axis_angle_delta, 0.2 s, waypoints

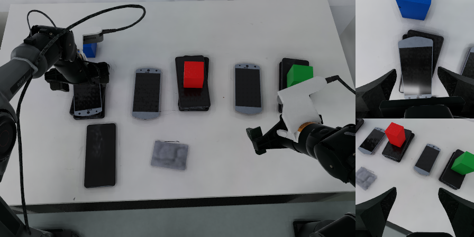R 230 -199 115, 52 20 -83, 37 -93 1, 93. L 382 234 45, 14 2 -99, 14 -99 0, 93. Camera -13 11 728, 40 -2 -92, -2 -100 1

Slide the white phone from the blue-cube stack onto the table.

right position: 0.0 0.0 0.0; rotation: 0.96 -0.29 0.01 0.1; gripper: 9.4
left position: -0.3 0.0 -1.1; rotation: 0.09 0.87 0.49 0.8; gripper: 9.4
